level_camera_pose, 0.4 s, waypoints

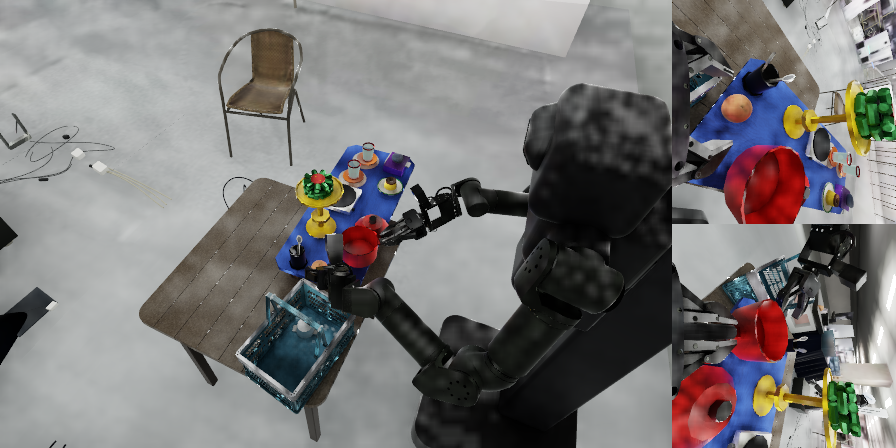R 154 984 798, -89 35 -30, -27 12 95, 21. L -39 986 685, -23 65 73, 97 13 19, 82. Camera 1192, 0 75 66, 100 0 0
R539746450411535470473512595021 L490746421477565573597513519082

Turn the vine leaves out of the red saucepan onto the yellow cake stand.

R538750449411535470472512595000 L490748419478566572596502527082
